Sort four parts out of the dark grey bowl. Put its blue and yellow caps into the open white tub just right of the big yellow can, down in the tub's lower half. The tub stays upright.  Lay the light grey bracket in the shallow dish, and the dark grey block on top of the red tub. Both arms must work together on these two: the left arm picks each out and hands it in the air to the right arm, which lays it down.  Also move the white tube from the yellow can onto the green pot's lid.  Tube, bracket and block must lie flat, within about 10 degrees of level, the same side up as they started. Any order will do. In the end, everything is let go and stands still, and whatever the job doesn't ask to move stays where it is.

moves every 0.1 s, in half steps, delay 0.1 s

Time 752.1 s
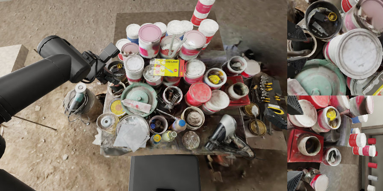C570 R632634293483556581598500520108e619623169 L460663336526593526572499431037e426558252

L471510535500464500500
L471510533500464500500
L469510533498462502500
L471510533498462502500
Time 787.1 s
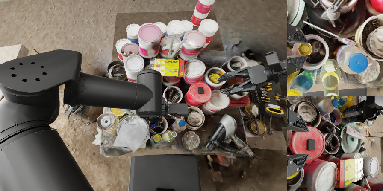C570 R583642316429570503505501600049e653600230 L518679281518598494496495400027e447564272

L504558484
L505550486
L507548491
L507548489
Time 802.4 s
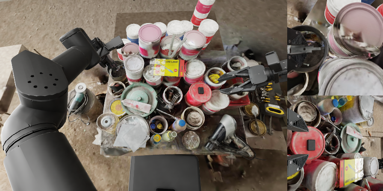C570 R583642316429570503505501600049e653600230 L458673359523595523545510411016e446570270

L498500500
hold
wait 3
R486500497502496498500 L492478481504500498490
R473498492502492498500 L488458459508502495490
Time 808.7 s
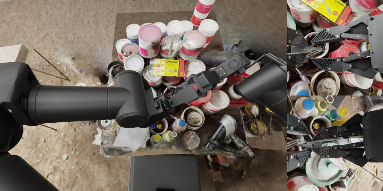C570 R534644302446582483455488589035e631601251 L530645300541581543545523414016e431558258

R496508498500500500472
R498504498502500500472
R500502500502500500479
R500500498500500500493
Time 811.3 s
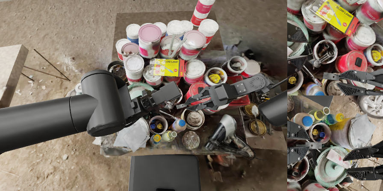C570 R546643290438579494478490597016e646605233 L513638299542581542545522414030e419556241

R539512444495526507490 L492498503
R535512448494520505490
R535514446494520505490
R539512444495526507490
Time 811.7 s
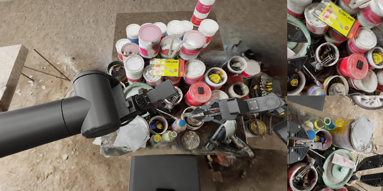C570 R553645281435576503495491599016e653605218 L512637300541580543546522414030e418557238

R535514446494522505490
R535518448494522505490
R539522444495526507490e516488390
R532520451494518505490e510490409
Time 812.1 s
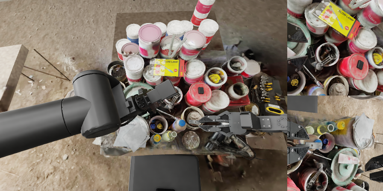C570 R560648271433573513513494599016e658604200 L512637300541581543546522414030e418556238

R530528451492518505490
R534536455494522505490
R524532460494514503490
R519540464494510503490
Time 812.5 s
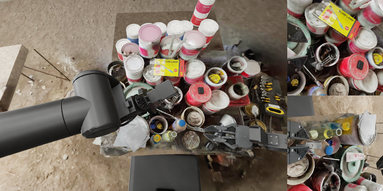C570 R566654263433572519525498597016e659600183 L512637300541581543546522414030e418556238

R521550468496514502490
R519546472494512501490
R512550477496506502490
R511560489500506502490
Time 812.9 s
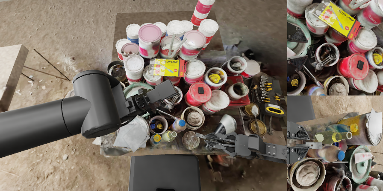C570 R568661259433570523531499595016e658598174 L512637300541581543546522414030e418556238

R510562483496506500490
R503560488
R500566496
R502574498
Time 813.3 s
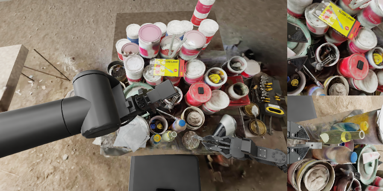C570 R570675257433571524534500594016e656599172 L512637300541581543546522414030e418556238

R500572500
R500574502
R498572502
R498544502
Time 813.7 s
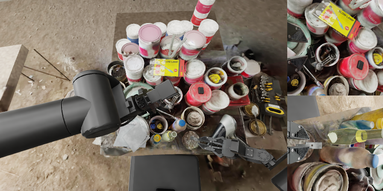C570 R570689257433571524534500594016e652604173 L512637300541581543546522414030e418556238

R498536502
R500536504
R500540502
R500532504
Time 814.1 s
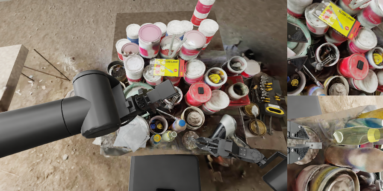C570 R570697257433571523534501594016e649608174 L512637300541581543546522414030e418556238

R498526504
R500520502
R498510502
R500510502
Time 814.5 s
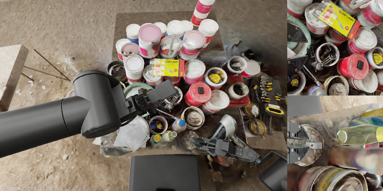C570 R570701257433571523534501594016e648610175 L512637300541581543546522414030e418556238

R498510504
R500510502
R498510502
R500512502
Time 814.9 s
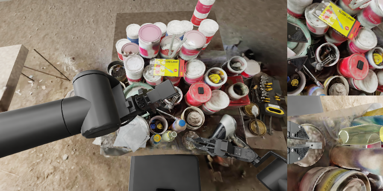C570 R570703257433571523534501594016e647611176 L512637300541581543546522414030e418556238

R498510502
R498504504500500500516
R498500504500500500516
R500500502500500500513
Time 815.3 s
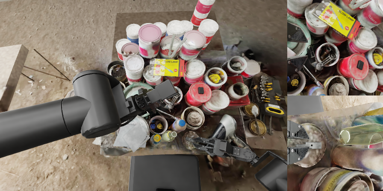C570 R570704257433571524534501594025e646611176 L512637300541581543546522414030e418556238

R500500502500500500506
hold
hold
hold
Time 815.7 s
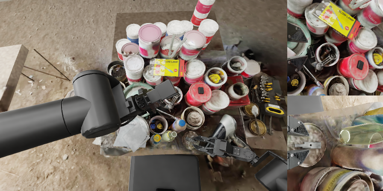C570 R570704257433571524534501594030e648610176 L512637300541581543546522414030e418556238

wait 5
R510478495
R519454492
R529422489
R531402487
R529392487
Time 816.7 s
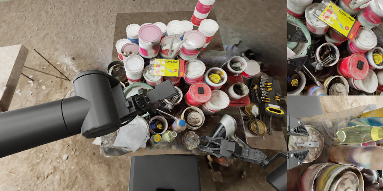C570 R574690256433571524534501594030e653602173 L512637300541581543546522414030e418556238

R529390485
R519434488
R507480493e505484487
R502502496e495502490
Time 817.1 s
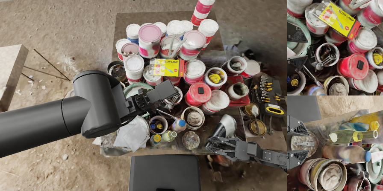C570 R578677254433571523534501594030e660592171 L512637300541581543546522414030e418556238

hold
hold
hold
hold
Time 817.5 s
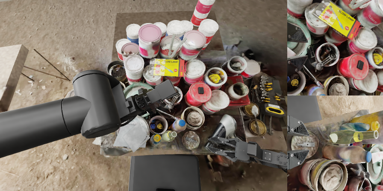C570 R578677254433571524534501594030e659593170 L512637300541581543546522414030e418556238

hold
hold
hold
hold
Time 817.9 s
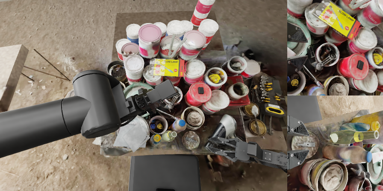C570 R578677254433571524534501594030e659593170 L512637300541581543546522414030e418556238

hold
hold
hold
hold
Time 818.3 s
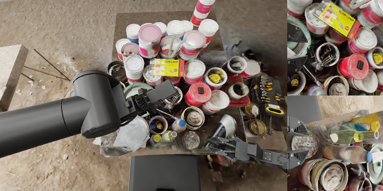C570 R578677254433571524534501594030e659593170 L512637300541581543546522414030e418556238

hold
hold
hold
hold
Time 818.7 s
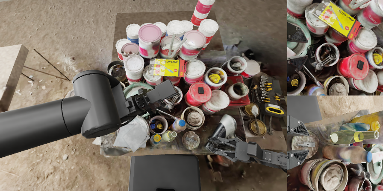C570 R578677254433571524534501594030e659593170 L512637300541581543546522414030e418556238

done
